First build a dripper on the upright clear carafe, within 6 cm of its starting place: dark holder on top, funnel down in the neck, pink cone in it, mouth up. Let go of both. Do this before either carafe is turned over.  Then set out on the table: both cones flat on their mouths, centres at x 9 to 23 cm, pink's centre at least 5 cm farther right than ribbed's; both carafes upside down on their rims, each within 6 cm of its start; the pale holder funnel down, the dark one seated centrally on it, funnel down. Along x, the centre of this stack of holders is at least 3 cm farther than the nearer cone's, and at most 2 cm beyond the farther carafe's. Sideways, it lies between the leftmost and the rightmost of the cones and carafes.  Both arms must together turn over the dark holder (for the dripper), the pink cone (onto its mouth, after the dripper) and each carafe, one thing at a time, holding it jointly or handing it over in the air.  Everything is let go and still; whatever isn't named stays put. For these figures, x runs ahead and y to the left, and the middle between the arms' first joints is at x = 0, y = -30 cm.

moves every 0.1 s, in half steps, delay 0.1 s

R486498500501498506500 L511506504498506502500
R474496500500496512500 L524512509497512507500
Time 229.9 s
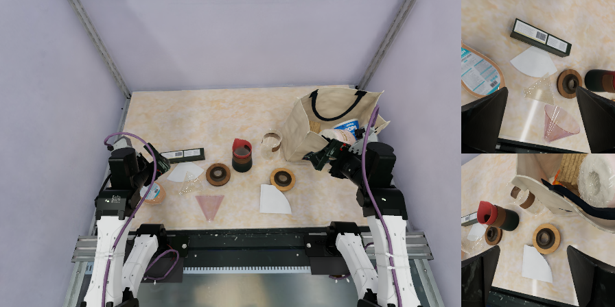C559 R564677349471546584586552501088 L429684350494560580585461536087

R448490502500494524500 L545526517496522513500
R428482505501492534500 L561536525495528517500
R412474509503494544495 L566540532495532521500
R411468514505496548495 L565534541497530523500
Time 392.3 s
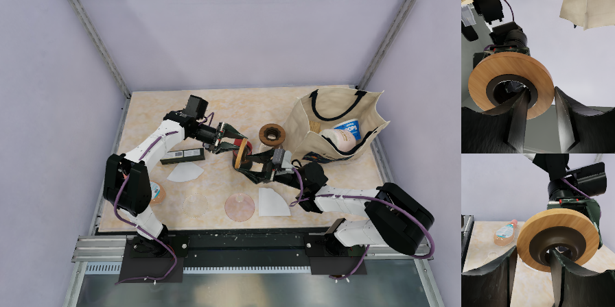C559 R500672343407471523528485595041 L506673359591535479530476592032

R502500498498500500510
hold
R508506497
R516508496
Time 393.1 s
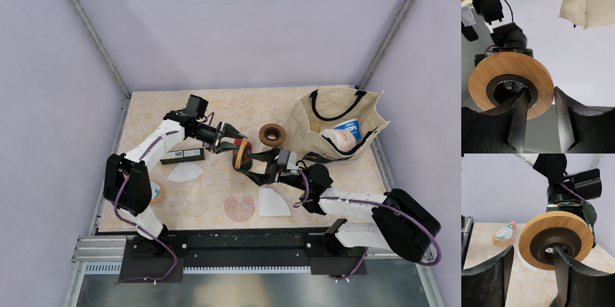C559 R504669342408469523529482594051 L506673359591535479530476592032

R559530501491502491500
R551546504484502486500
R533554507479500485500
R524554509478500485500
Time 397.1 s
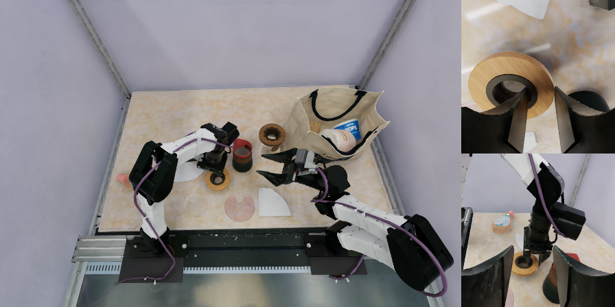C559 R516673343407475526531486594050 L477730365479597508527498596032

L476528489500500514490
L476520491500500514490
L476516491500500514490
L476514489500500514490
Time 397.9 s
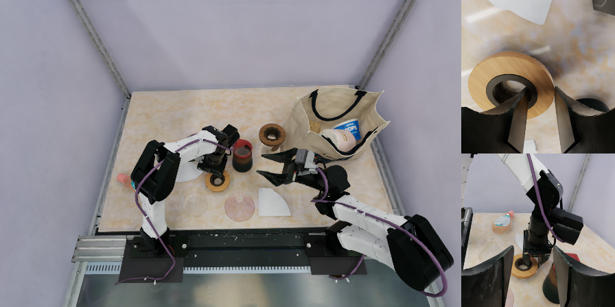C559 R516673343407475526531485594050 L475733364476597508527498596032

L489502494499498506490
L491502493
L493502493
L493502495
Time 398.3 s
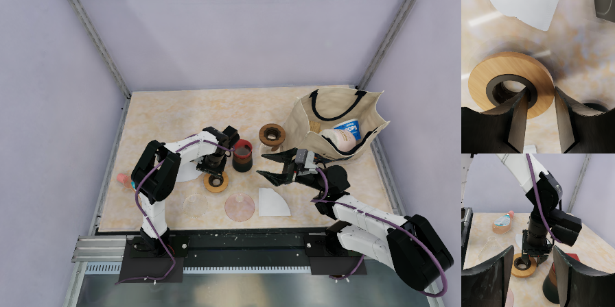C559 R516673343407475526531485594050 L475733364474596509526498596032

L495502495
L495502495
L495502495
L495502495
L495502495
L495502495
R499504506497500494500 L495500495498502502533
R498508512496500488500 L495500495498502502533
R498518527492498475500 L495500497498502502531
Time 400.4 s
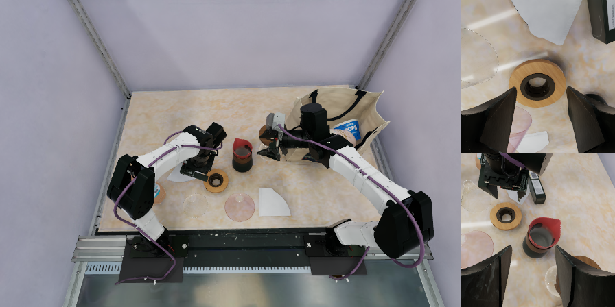C559 R517680363410538520516487598056 L461718358474596514527493596064

R522550513485494456500 L432458519514508486500
R525546516485494456507 L428454521508510487500
R528548512483492456507 L431450525502512488500
R528546508483492456505 L439452524494514489500
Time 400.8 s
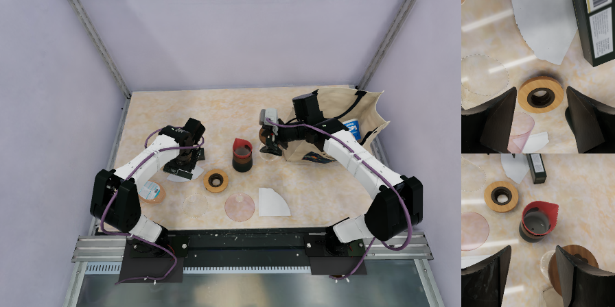C559 R519683369418555517512488598062 L448713360477596517526490596064

R532544511480492450500 L441448527489514492500
R536538513480492448500 L444444531489516492500
R531534505481492456500 L461458524489514494500
R538536500479492453500 L470472517487514496500
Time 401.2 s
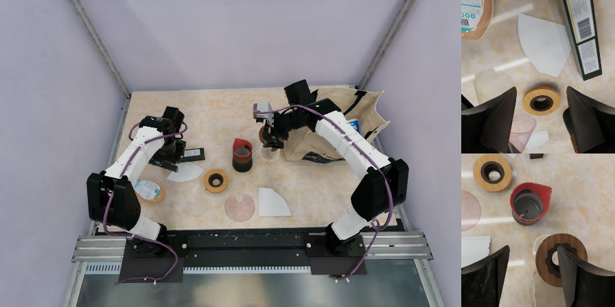C559 R522684376431571514508489599062 L437706364477597512528495596064

R542534498476492451500 L479478511487512496500
R534528497479492459500 L488480514493508495500
R534530495480492461500 L494482515499506494500
R534532487478492461500 L502486512503504493500
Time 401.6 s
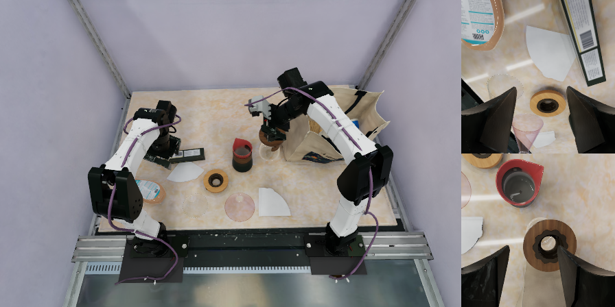C559 R527685379444583509506493600062 L434705364476597505532503595064

R529524490481492467500 L506486515505504493500
R524526488481492470500 L507486519507502493500
R524530482482494472500 L507486521507502493500
R517528479483494478500 L505490519507500493500
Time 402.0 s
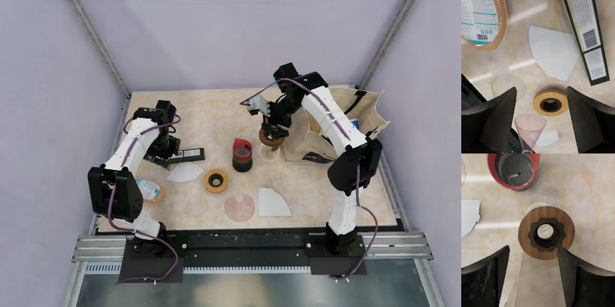C559 R530685382454589506504496600062 L434705363476597505533503594064

R509528478485494484500 L504496514505500495500
R505530477486494488500 L503500508
R499530480489494492500 L503500504
R497534480489494494500 L501500504
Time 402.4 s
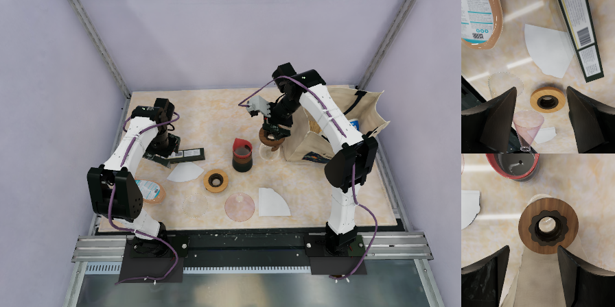C559 R532686382459591504504498600062 L434703365479597506533501594064

R495534481489494496500 L501500504
R495536481489494496500
R495534481489494496500
R493530483491494495500
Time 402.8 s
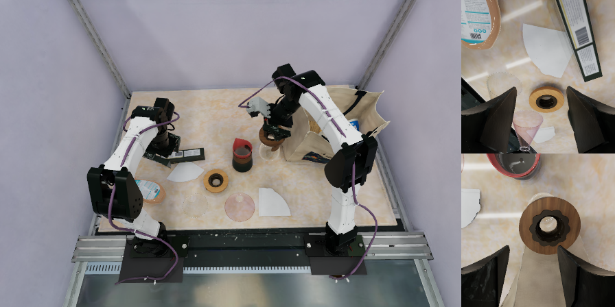C559 R532688381460592503504499600062 L434703365479597507533500594064

R493526483491494495500
R493526483491494495500
R493526483491494497500
R494524485491496497500
R496518488493498497500
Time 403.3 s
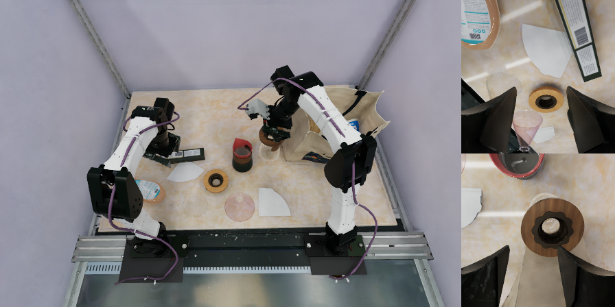C559 R532690380461592500502501600062 L434703365479597507533500594064

R497508496
R498504498
R500504500
hold
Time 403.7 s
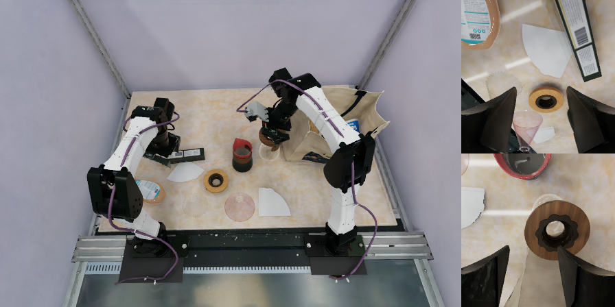C559 R531690379462592499501502600062 L434703365479597507533500594064

hold
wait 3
R500506498
R498514498
R498528498
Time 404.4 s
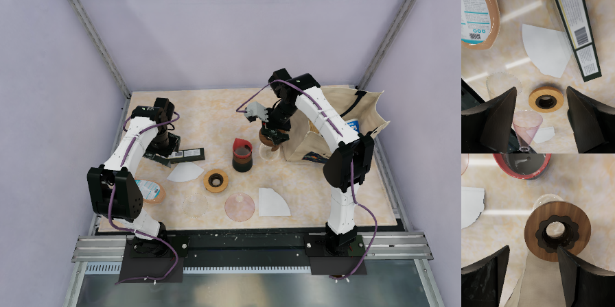C559 R531692379462593498501503600062 L434703365479597507533500594064

R496536501
R495536505
R493530507507500505500
R493516509509500505500
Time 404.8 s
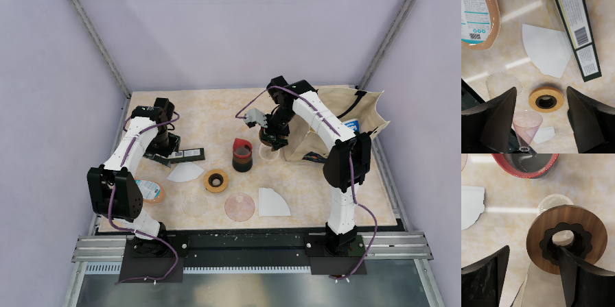C559 R532699378464593494501507600062 L434703365479597507533500594064

R493504509511500506500
R493488509511500506500
R495482507511500506500
R497476505509500505495
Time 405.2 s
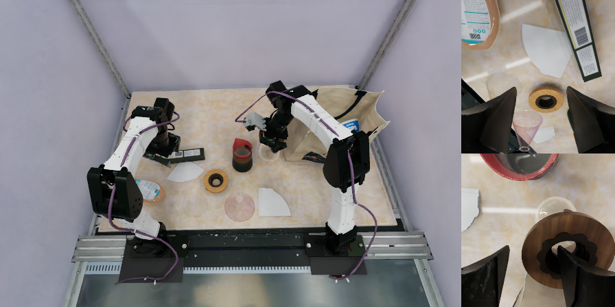C559 R531704379464593495501506600062 L434703365479597507533500594064

R496476503509502505495
R498476500507502505500
R498478500507500505500
R498482498
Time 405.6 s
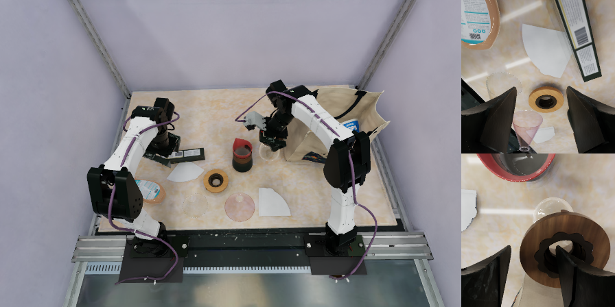C559 R531702379462593497501503600058 L434703365479597507533500594064

R500492498
R500502498500500500493
R498506498498500500492
R498504500498500500494
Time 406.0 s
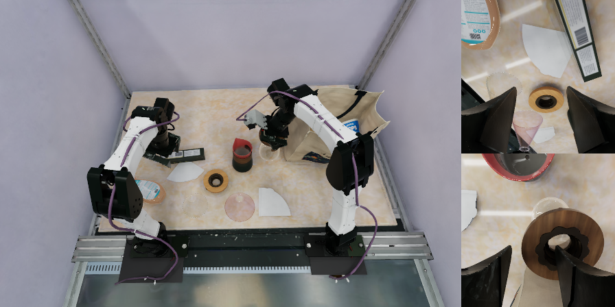C559 R531700379462592499501502600054 L434704365479597507533500594064

hold
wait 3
R498502500498500500493
R498502500498500500493
R498502500498500500495
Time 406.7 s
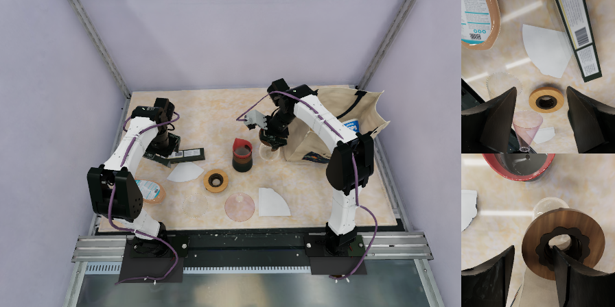C559 R531701379462592499501502600046 L434704365479597507533500594064

hold
hold
hold
R500502500500500500460
R500502500500500498460
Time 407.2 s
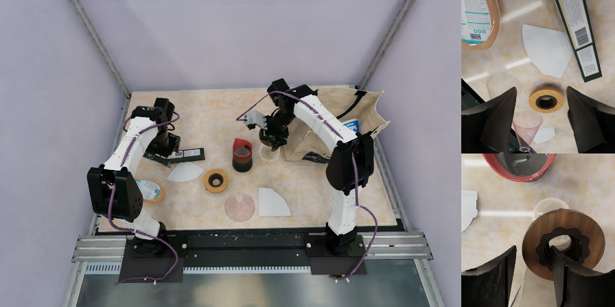C559 R531700379461592499501502600033 L434704365479597507533500594064

R500502500500500498468
R502502500500502498469
R502502500500502498469
R502502500500500498469
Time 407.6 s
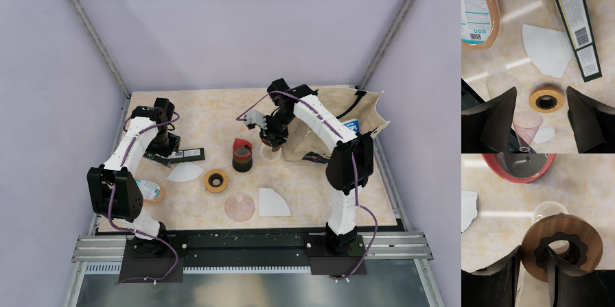C559 R531700379461592499501502600031 L434704365479597507533500594064

R502494500
R502484500
R502466500
R502448500
R498444490503498504490
R495452479503494508490
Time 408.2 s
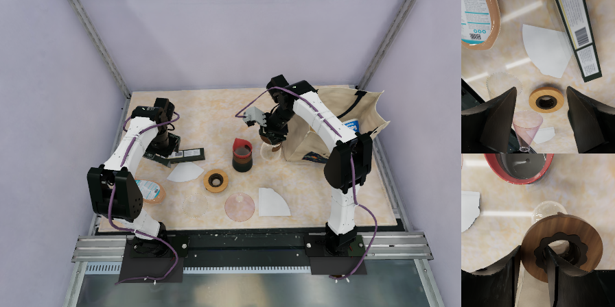C559 R530695380461592499501501600031 L434704365479597507533500594064

R487474453504488514490
R474478439508480523490
R464482423513474532490
R450478423522470539490
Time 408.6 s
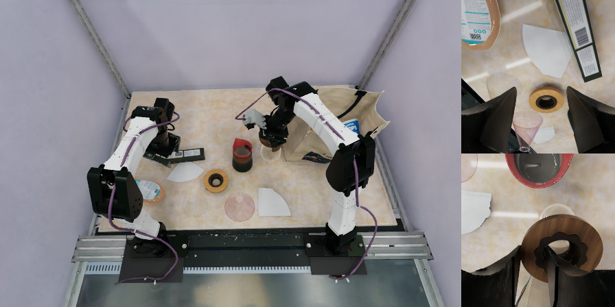C559 R528696372458590493496505600031 L434704365479597507533500594064

R454476452524476535490
R449476457523478529490
R443478458520480523490
R451486457517484518490
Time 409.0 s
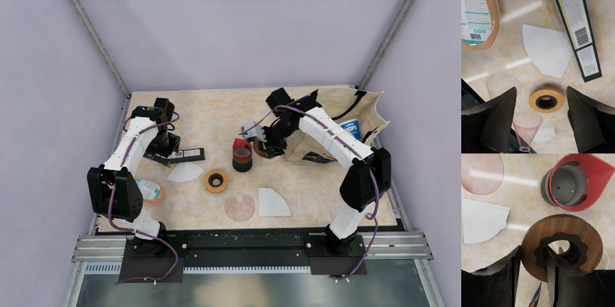C559 R523695363450586494486499599031 L434704365479597507533500594064

R449482443514486512490
R448476441513490508490
R446476436513492504490
R465480457512498502490
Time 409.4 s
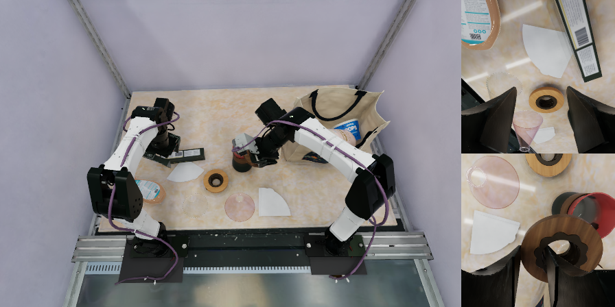C559 R513694351448585491475495597031 L434704365479597507533500594064

R464490465510500497490
R461498468509504493490
R455500469509502491490
R435512474507498491490
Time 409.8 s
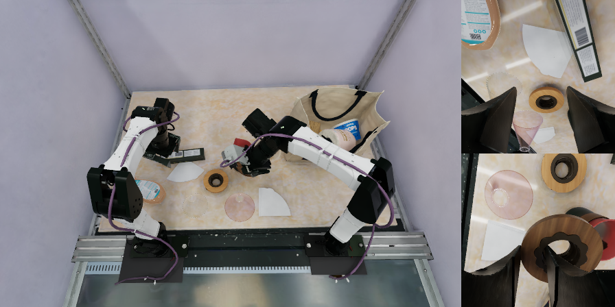C559 R508694343452587490472496596031 L434704365479597507533500594064

R426522495507500491490
R435526510507502493490
R434534520505500495490
R434536528506500497490
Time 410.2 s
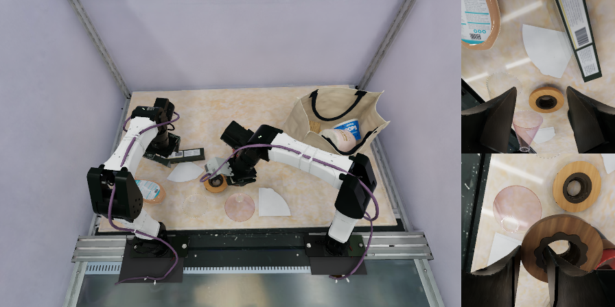C559 R498700338460591486467501594031 L434704365479597507533500594064

R425538538506498499490
R442526531506498501490
R444528529504496501490
R448522528505496503490
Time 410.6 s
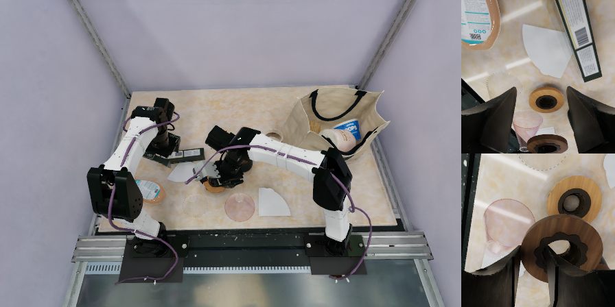C559 R489708341465592483466504594031 L434704365479597507533500594064

R444520531505496503490
R453528523504496501490
R464526518504496501490
R472518514504496501490
